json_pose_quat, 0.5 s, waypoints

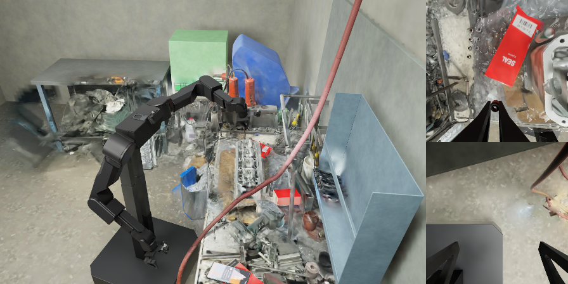R 313 -271 -328, 44 0 -90, 0 -100 0, 99. L 567 425 194, 22 22 -95, 19 -97 -18, 10. Base. Camera 980 -1190 1214, -30 77 -56, 93 36 0
{"right": {"position": [0.313, -0.271, -0.328], "rotation": [0.002, 0.974, 0.000, 0.226], "gripper": 0.099}, "left": {"position": [0.567, 0.425, 0.194], "rotation": [0.100, -0.984, -0.083, -0.120], "gripper": 0.010}, "base": [0.000, 0.000, 0.000]}

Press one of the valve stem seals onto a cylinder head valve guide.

{"right": {"rotation": [0.002, 0.973, 0.003, 0.231]}, "left": {"position": [0.587, 0.379, 0.213], "rotation": [0.100, -0.976, -0.158, -0.113], "gripper": 0.005}}
